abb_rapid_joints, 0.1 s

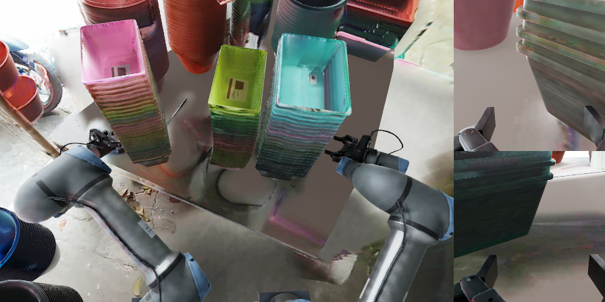R joints -124 -165 -71 -21 159 -77, 686 -522 83, 58 73 -36, 78 -63 0, 88. L joints -45 -162 -81 -7 27 67, 769 439 68, 73 -53 -43, -58 -81 1, 87. Camera 71 0 1188, 47 -3 -88, -4 -100 2
T_ROB_R: MoveAbsJ [-123.8,-164.7,-71.3,-21.4,158.6,-77.1], vmax, fine, tool0;
T_ROB_R: g_MoveTo 87.6;
T_ROB_L: MoveAbsJ [-45.5,-162.1,-80.9,-7.3,27.1,66.7], vmax, fine, tool0;
T_ROB_L: g_MoveTo 87.0;

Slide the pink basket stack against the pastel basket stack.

T_ROB_L: MoveAbsJ [-46.1,-161.8,-80.4,-8.9,26.5,68.1], vmax, fine, tool0;
T_ROB_L: g_MoveTo 87.2;
